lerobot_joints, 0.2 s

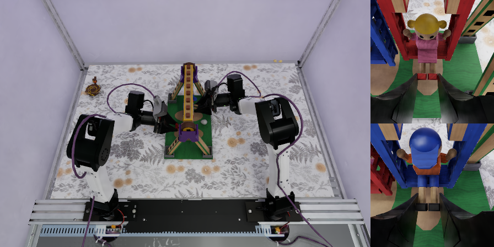R joints 15 127 77 18 -71 -32, 430 -25 71, 1 98 -18, 100 0 3, 27. L joints -14 107 53 10 73 42, 331 66 76, -1 -98 -22, -100 1 1, 28. Camera -169 11 944, 51 1 -86, 1 -100 -1
{"right_j1.pos": 15.3, "right_j2.pos": 127.2, "right_j3.pos": 76.6, "right_j4.pos": 18.2, "right_j5.pos": -71.5, "right_j6.pos": -32.5, "right_grip.pos": 30, "left_j1.pos": -13.8, "left_j2.pos": 106.8, "left_j3.pos": 53.3, "left_j4.pos": 9.7, "left_j5.pos": 72.9, "left_j6.pos": 41.5, "left_grip.pos": 31}

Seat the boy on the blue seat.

{"right_j1.pos": 15.2, "right_j2.pos": 127.0, "right_j3.pos": 78.1, "right_j4.pos": 10.6, "right_j5.pos": -70.5, "right_j6.pos": -37.1, "right_grip.pos": 0, "left_j1.pos": -14.5, "left_j2.pos": 105.7, "left_j3.pos": 55.8, "left_j4.pos": 1.7, "left_j5.pos": 70.5, "left_j6.pos": 45.4, "left_grip.pos": 0}
